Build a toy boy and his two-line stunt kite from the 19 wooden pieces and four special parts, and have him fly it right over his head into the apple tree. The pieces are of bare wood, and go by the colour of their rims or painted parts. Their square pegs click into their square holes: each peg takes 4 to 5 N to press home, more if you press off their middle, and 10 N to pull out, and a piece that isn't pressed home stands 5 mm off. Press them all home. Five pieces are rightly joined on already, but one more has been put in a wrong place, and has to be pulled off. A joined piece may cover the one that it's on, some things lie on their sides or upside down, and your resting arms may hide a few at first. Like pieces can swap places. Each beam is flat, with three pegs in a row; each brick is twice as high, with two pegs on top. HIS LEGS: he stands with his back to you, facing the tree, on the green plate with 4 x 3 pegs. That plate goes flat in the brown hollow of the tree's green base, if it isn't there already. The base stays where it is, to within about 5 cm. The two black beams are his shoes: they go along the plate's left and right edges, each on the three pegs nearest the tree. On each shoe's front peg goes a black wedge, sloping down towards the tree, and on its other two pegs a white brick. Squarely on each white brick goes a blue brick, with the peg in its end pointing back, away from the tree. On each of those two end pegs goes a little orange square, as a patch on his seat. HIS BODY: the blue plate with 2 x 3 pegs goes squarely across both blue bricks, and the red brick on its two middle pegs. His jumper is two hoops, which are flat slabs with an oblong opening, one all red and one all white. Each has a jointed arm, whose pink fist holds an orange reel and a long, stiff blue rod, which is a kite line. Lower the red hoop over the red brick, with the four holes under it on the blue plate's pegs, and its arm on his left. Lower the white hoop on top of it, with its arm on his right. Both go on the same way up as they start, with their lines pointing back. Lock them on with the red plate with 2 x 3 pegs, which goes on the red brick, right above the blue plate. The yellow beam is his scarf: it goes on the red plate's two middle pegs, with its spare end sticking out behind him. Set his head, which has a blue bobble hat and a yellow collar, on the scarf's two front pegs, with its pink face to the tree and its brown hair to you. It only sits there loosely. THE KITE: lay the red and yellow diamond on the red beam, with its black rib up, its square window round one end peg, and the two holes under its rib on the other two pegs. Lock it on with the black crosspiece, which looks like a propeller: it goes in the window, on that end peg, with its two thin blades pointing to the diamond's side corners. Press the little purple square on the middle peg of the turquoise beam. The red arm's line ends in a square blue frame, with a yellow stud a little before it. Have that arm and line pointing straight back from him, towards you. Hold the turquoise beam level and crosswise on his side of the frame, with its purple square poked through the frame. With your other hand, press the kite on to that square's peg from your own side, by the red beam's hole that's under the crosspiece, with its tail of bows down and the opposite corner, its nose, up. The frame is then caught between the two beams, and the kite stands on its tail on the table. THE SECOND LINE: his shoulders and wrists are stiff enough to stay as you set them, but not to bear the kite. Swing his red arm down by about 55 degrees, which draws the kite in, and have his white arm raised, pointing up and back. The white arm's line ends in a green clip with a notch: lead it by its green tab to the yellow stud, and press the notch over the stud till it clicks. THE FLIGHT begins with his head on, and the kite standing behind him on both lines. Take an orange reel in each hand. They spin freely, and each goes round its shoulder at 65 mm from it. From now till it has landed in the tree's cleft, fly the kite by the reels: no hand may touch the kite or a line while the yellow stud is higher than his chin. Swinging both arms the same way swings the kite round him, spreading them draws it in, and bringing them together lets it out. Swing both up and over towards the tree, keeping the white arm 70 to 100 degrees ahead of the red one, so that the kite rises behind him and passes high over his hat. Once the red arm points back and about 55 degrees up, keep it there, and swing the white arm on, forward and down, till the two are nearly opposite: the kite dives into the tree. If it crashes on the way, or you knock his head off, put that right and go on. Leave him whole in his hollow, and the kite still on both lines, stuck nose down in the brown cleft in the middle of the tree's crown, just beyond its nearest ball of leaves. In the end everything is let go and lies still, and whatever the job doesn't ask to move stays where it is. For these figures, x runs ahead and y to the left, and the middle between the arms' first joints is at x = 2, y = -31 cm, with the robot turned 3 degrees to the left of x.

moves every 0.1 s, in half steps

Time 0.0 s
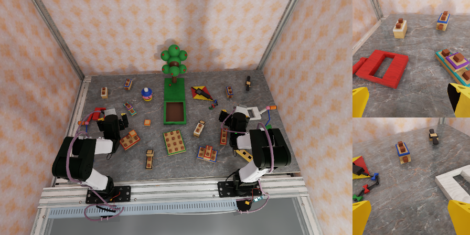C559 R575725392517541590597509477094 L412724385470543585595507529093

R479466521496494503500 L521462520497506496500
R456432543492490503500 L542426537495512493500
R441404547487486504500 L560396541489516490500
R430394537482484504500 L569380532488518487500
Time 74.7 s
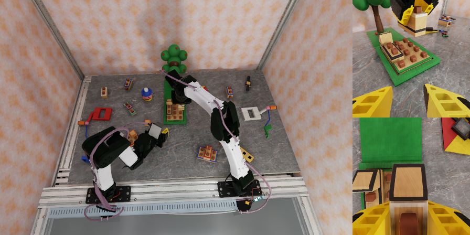C559 R504719407502593536600497500031 L481725370550525583586500449036

R488520496496496507490
R485518499498498508490
R483514503500498509490
R482512504500498509490
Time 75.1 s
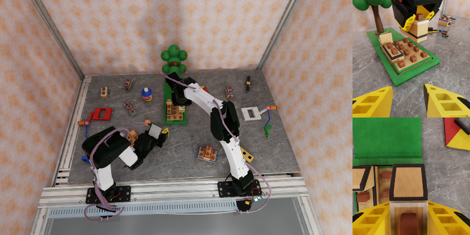C559 R505722406503594535600496501031 L481725370550525583586500449036

R483512503500498509490
R485508504500498509490
R484506501498498508490
R483502503500498509490
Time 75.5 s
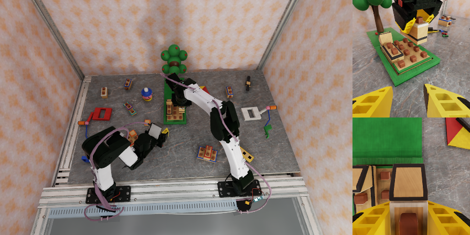C559 R505724406503594535600496501031 L481725370550525583586500449036

R483500503500498509490
R483500503500498509490
R484500501498498508490
R484500501498498508490
R486500502498498508490
R486500502498498508490
R484500501499498506490
R484500501499498506490
R484500501499498506490
R484500501499498506490
R484500501499498506490
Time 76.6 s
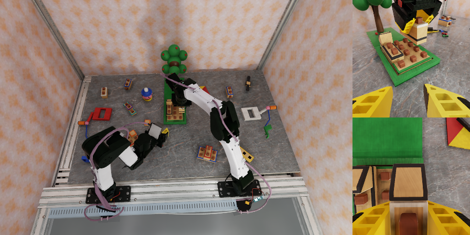C559 R504724406503594534600497501031 L481725370550525583586500449036

R486498502501498507490
R486496502501498507490
R489492504502498505490
R492492503
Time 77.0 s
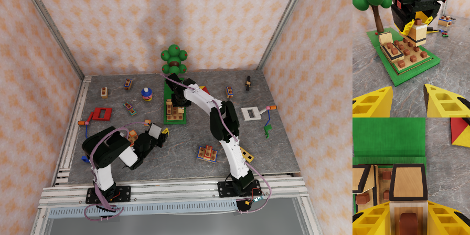C559 R504725406501594534600498501031 L481725370550525583586500449036

R492492503
R492492503
R492492503
R494498504
R496510500501500503490
R496516498
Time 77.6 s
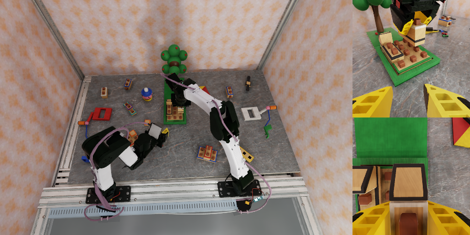C559 R503725406500594534600499501031 L481725370550525583586500449036

R499516497
R501516494
R501510494
R503510495
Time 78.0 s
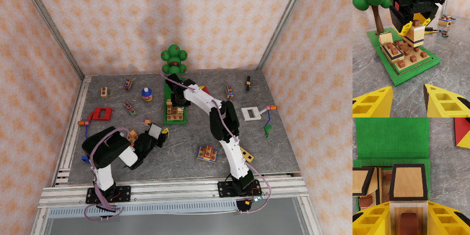C559 R503725407499594535600500501031 L481725370550525583586500449036

R504510493
R504510493
R504510493
R504510493
R504510493
R504508493
R502504496
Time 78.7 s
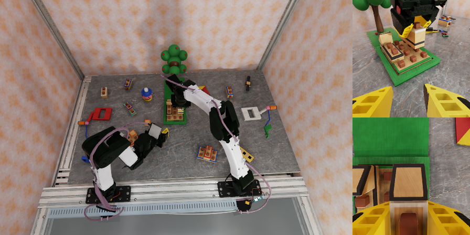C559 R503727406500594534600500502031 L481725370550525583586500449036

hold
hold
hold
hold
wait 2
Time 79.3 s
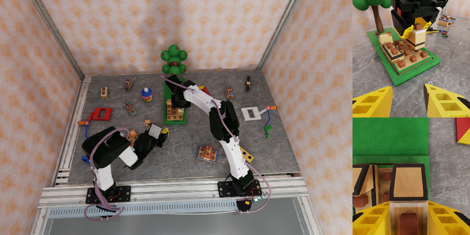C559 R503727406500594534600499502031 L481725370550525583586500449036

R498496499
R498496499
R500496500
R500498500
R500502500
R498504499
R498506499
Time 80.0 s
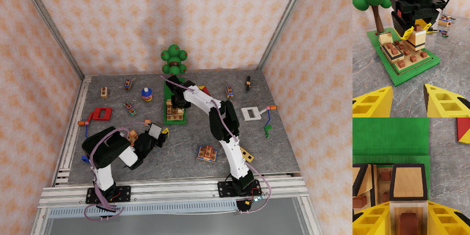C559 R503728406500594534600499502031 L481725370550525583586500449036

R498506499
R500508500
hold
hold
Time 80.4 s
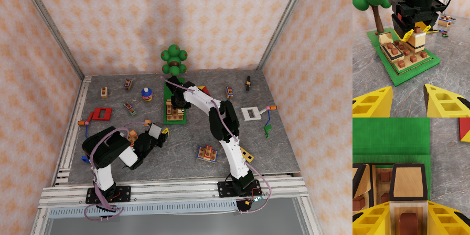C559 R503729406500594534600500502031 L481725370550525583586500449036

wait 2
R500502500
R500506500
R500508500
R500512500
R499534502
R500556504496502500490
R499578506494502499490
